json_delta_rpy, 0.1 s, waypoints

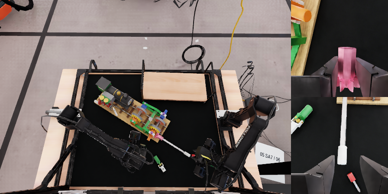R -191 -230 106, 31 57 -76, 88 -47 1, 31. L -153 68 61, 26 -27 -93, -92 23 -33, 20. Camera -297 6 1043, 41 1 -91, 1 -100 -1

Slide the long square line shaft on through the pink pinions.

{"right": {"position": {"x": -9.1, "y": 0.8, "z": -15.8}, "rotation": {"roll": 0.0, "pitch": 0.0, "yaw": -3.3}}, "left": {"position": {"x": 10.8, "y": -0.2, "z": 1.6}, "rotation": {"roll": -1.4, "pitch": -2.5, "yaw": -1.8}, "grip": 0.09}}
